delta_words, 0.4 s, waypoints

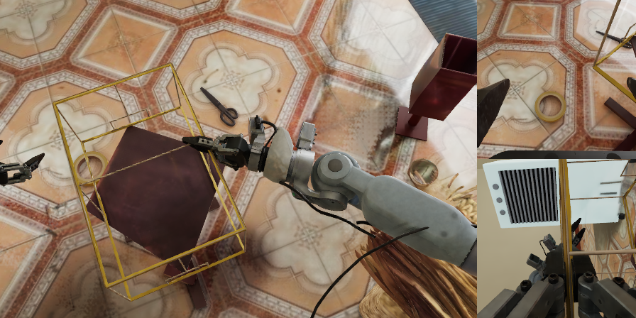R -100 741 384, -97 0 26, 0 100 0, 5. L -457 813 405, 28 57 78, 95 -3 -31, 101. Camera 1198, 0 91 42, 100 0 0

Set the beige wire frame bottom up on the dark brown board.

R right 1 down 2 tipaway 0 open 39
